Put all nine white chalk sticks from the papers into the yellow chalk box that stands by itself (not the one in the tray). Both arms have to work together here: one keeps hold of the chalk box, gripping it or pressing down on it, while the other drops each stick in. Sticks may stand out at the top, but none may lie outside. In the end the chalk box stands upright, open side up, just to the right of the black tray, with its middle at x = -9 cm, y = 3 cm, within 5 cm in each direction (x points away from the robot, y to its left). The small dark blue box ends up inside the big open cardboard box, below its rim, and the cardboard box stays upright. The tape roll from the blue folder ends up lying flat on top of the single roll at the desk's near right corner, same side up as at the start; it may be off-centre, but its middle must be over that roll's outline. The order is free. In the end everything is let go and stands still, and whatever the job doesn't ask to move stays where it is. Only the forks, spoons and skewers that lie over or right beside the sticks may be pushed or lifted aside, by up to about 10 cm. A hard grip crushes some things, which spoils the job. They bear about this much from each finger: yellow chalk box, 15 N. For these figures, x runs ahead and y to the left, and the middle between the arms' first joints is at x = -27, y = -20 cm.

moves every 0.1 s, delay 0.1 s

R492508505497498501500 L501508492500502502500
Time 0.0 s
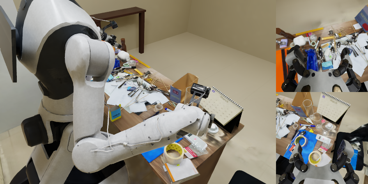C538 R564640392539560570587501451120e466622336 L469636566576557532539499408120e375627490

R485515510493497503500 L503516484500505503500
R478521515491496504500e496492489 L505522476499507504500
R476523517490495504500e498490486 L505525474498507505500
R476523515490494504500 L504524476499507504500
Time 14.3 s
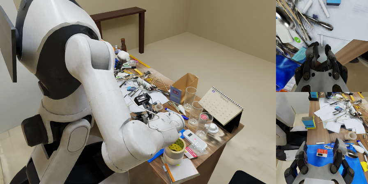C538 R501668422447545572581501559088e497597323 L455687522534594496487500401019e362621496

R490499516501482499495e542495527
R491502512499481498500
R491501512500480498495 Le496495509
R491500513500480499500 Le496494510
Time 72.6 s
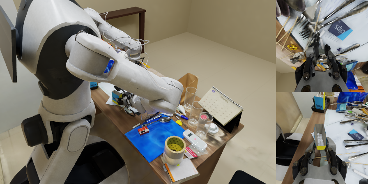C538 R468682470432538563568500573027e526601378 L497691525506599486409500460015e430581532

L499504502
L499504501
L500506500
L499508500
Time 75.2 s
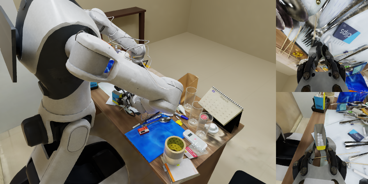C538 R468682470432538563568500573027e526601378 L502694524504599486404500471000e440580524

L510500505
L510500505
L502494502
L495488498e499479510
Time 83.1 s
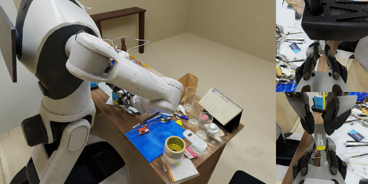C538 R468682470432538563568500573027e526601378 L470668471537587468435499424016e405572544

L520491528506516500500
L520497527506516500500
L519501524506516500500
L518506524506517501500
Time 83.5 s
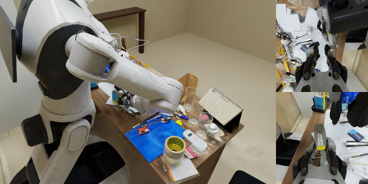C538 R468682470432538563568500573027e526601378 L476666480528590466419503442016e409566544

L518509526506517501500e516501495
L520512529506516501500e516505495
L521513528505515501500
L515509519503509501500
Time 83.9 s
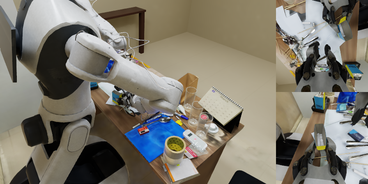C538 R468682470432538563568500573027e526601378 L482670489518593467408505462016e415565543

L514510519503509501500
L516514523504514501500
L519516527506516501500
L518515526506516502500
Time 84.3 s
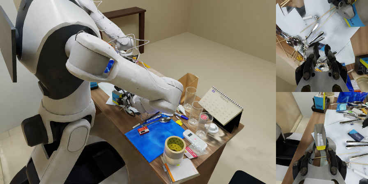C538 R468682470432538563568500573027e526601378 L489675500510595470402505483016e423567539

L517515525505516502500
L517515525505515502500
L511510516504509501500e523496485
L509508513503507501500e522493485
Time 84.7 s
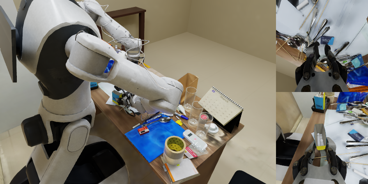C538 R468682470432538563568500573027e526601378 L496681509502597475400503506016e433569533

L509508517504509501500
L510508517504508500500
L508507512502506500500
L505505507501504501500e513498488
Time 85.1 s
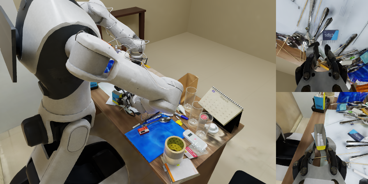C538 R468682470432538563568500573027e526601378 L499684514498598479402502517016e440569527

L504504506502504501500e514496487
L504503507503505500500
L504504508502504500500
L504504506501504500500
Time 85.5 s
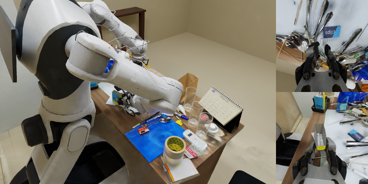C538 R468682470432538563568500573027e526601378 L500685517496598481403501523016e444569523

L504505505502504500500
L504504504502504500500e509502489
L502503502e508499491
L501500503
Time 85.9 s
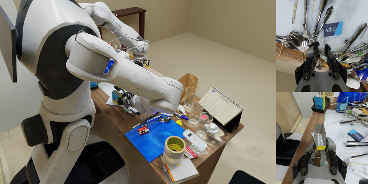C538 R468682470432538563568500573027e526601378 L502687518495598483404500529016e447570520

L501499502
hold
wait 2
L499506496
L497514493500501500500
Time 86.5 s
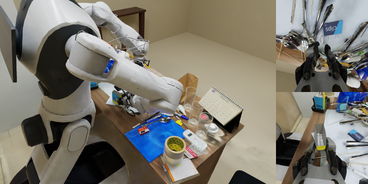C538 R468682470432538563568500573027e526601378 L502687519495598483404500529016e447570519

L496516493
L497514496
L498513500
L499513500
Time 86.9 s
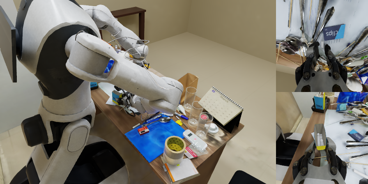C538 R468682470432538563568500573027e526601378 L501692517495598483405500530016e448574518

L499508500500501500484
L499503500500501500484
L499501500500500501492
L499501500500500501494
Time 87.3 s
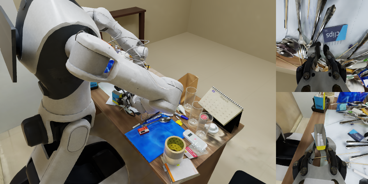C538 R468682470432538563568500573027e526601378 L501695517495598483405500530007e448576516

L499501500500500500494
L499501500500500500494
L498489499
L497476497
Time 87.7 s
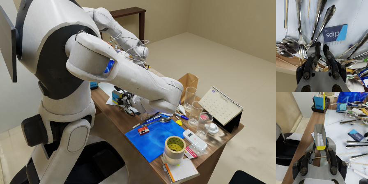C538 R468682470432538563568500573027e526601378 L501695516494598483405500530007e448575517

L495471491498492499494
L491474484496485498494
L485478478494483498494e482473523
L485479476493483498494e482475520
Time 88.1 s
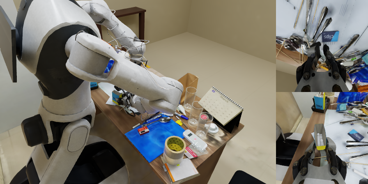C538 R468682470432538563568500573027e526601378 L498685512499598479401502516007e443566525

L483480479495484499494
L483481478495483498494
L484480476494483498494
L483480476494483498494
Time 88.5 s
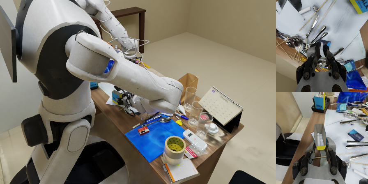C538 R468682470432538563568500573027e526601378 L491678503508596473401505490007e435558532

L483480475495484498494
L481480473495484499494
L487485481496490499494e480498511
L488487482496490498494e478502511
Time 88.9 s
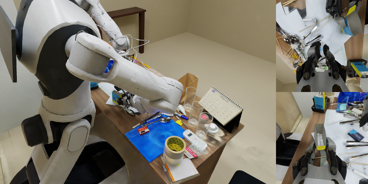C538 R468682470432538563568500573027e526601378 L484671493516594469406505467007e426554538

L486487478495484498494
L481488473494483499494
L482490475494483498494
L483494477494483498494
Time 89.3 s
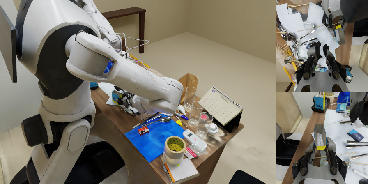C538 R468682470432538563568500573027e526601378 L478666485526591468416505446007e417555542

L483498477494483499494
L484501479494485499494e484519505
L486502481495489500494e487519504
L488502485496491500494
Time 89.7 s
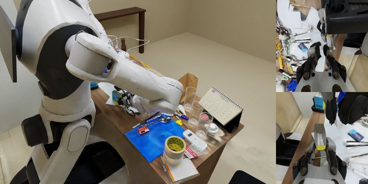C538 R468682470432538563568500573027e526601378 L472666477536588469431503428007e411560544

L492501488497493499494
L494504492498495500494
L496506494
L498506496499499500494
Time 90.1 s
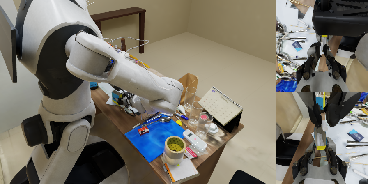C538 R468682470432538563568500573027e526601378 L469667473539587469438500422007e409564545

L499506497500499499494
L499507498500498499494
L498507496
L499505498
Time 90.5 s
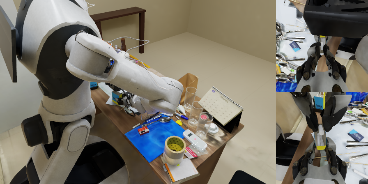C538 R468682470432538563568500573027e526601378 L469670471540586470439500421007e410566544

L500502499
hold
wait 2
L500500500500499500514
L500500500500499500511
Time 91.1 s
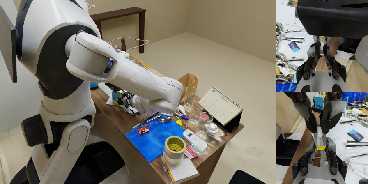C538 R468682470432538563568500573027e526601378 L468670471540586470440500420008e410567544

L500500500500500500508
hold
hold
hold
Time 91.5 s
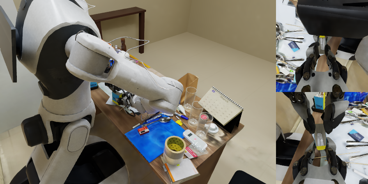C538 R468682470432538563568500573027e526601378 L468671471540586470440500420016e410567544

L506493509502503502500
L511487519504505503500
L520489530506506502500
L521497534507507502500
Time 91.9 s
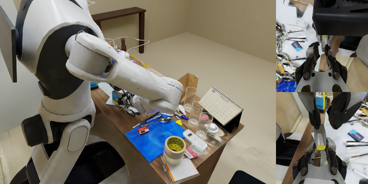C538 R468682470432538563568500573027e526601378 L470668475535589470435500424016e411563544

L521500533507507502500
L521504532506507503495
L521507533506506503494e507502498
L521509535506505502495e507505498
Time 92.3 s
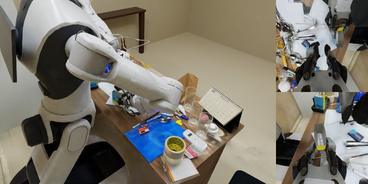C538 R468682470432538563568500573027e526601378 L478669488528592474427503432014e414559543

L513506520503503501500
L513506520503503501500
L516508525504505502500
L520511533506505502500
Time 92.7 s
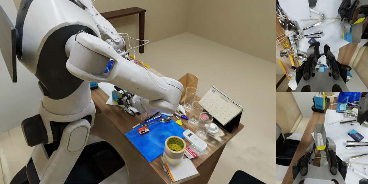C538 R468682470432538563568500573027e526601378 L484671497524594477423505437012e417560542

L519511533506506503500
L518511532506506503500
L519511533506506503500e514512493
L511508520503503502500e506511496
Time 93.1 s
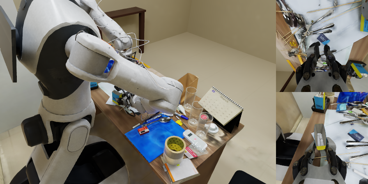C538 R468682470432538563568500573027e526601378 L491675510518597483417506445012e424561539

L512508519503503502495
L515509525505506503495
L519510532506506503500
L518511531505505503500
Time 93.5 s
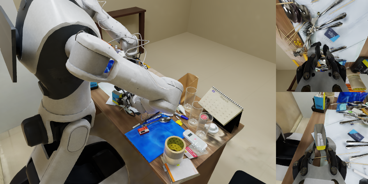C538 R468682470432538563568500573027e526601378 L497679519514598487412506452005e429565536

L515511527505504502500
L512510523504504502500
L509508518503503502500
L507506514503502501500
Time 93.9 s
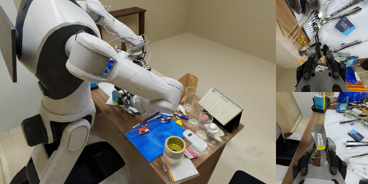C538 R468682470432538563568500573027e526601378 L502682528510599491409506458005e435568532

L505506510502502501495
L504506508502502501495
L503505508
L502505507501501501500
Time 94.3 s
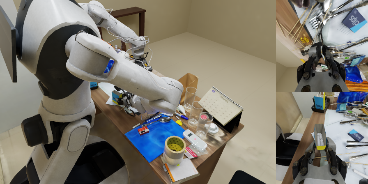C538 R468682470432538563568500573027e526601378 L505684533509599495408506461000e439572528

L502505507501501501500
L503504506502501501500
L503504506502502501500e509501491
L502503504e508500492
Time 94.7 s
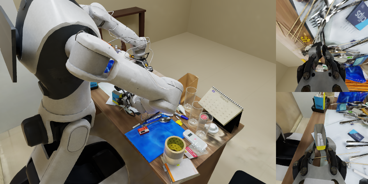C538 R468682470432538563568500573027e526601378 L506686535507600496407505463000e440573526

L500501505
L501500503
hold
hold
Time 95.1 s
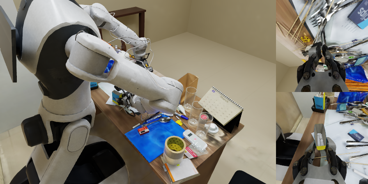C538 R468682470432538563568500573027e526601378 L506686536507600497407505464000e442574524

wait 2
L502507496496500498500
L504514491491500497500
L501516494494499498500
L500515498
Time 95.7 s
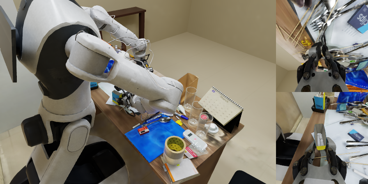C538 R468682470432538563568500573027e526601378 L508690534510599490407505464000e442577523

L500511497
L499509495
L498505493
L497502490
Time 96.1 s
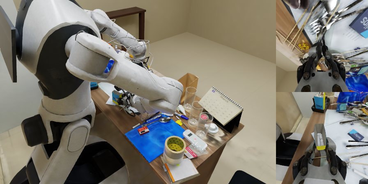C538 R468682470432538563568500573027e526601378 L507694532510599489407506463000e443580521

L497500488
L497499490e502490502
L494499491e501489503
L491499494
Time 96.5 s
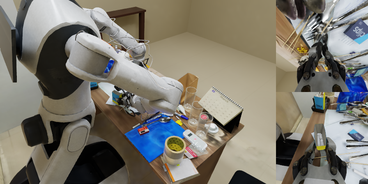C538 R468682470432538563568500573027e526601378 L506694528511599489407506463000e442578522

L490500494
L490500495
L490499494
L491499494
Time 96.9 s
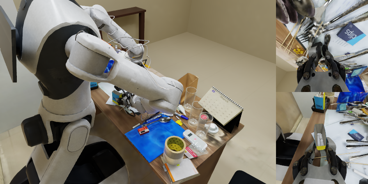C538 R468682470432538563568500573027e526601378 L503694525510599489407506463000e441575525

L496492499
L501485505499501500500
L503484515500504501518
L501489518501505502518
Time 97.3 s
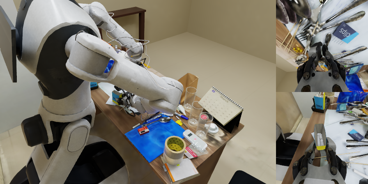C538 R468682470432538563568500573027e526601378 L501691525509599488406504465001e440572527

L500493518502504503514
L501496510501503502500
L502497509501503501500
L500497508501503501500
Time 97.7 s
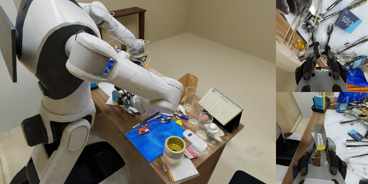C538 R468682470432538563568500573027e526601378 L501688530506599489405502470016e441571526

L500497508e506495495
L500497507500502501500e507495494
L500497511502503501500
L500497510502503501500
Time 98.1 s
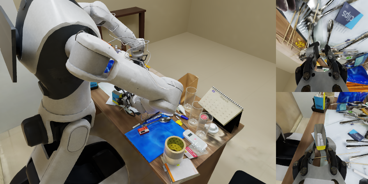C538 R468682470432538563568500573027e526601378 L501688533504599488404501473016e443570524

L500497506
L501498504
L500499502
hold
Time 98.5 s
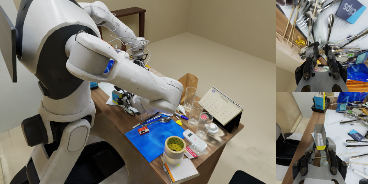C538 R468682470432538563568500573027e526601378 L501687535503599489403500475016e443570524

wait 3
L504506499504505501500
L508512497509509502500
L507515493507507502500
L504514495504504501500
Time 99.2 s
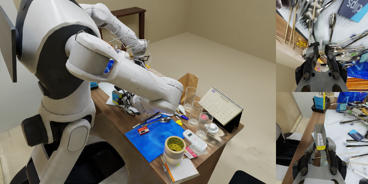C538 R468682470432538563568500573027e526601378 L503689534501600497402500483016e446573520

L501514500502502501500
L501515499
L500510500500500500484
L499504499500500500484
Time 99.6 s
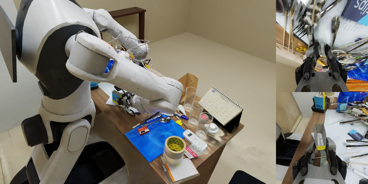C538 R468682470432538563568500573027e526601378 L504695534500600499401500486012e448578516

L500500500500500500492
L500500500500500500494
L500500500500500500494
L500500500500500500494
L502492496
L504483491
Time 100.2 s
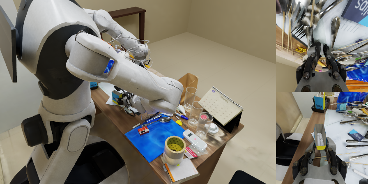C538 R468682470432538563568500573027e526601378 L504695534500600499401500486007e448577516

L497473481497495498494e499460514
L488468472495491496494e491451523
L481472473495491497494
L483478470493491497494
